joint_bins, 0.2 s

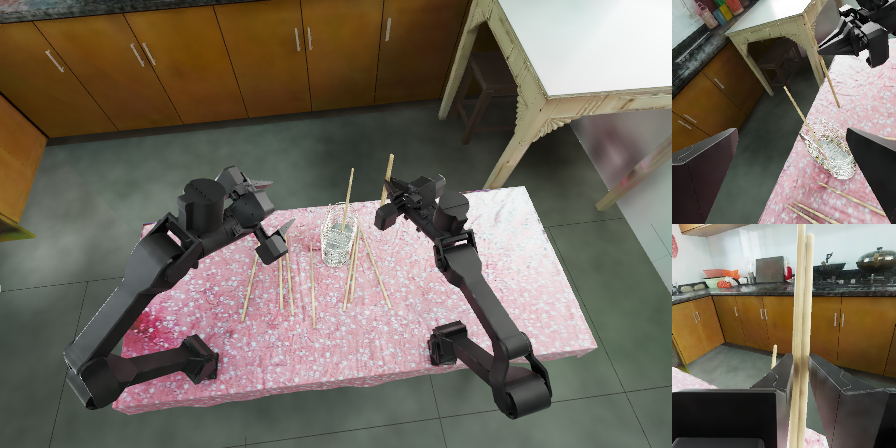R joints 12 58 43 9 -20 3, 343 -178 312, 84 53 -10, 52 -85 -8, 9. L joints -44 68 88 -46 1 27, 247 67 399, 63 -64 -44, -78 -49 -39, 81. Camera -123 -29 989, 47 -2 -88, -6 -100 -1

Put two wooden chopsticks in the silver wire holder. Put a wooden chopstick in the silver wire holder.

154 150 162 118 155 130 20 128 128 128 128 128 128 240
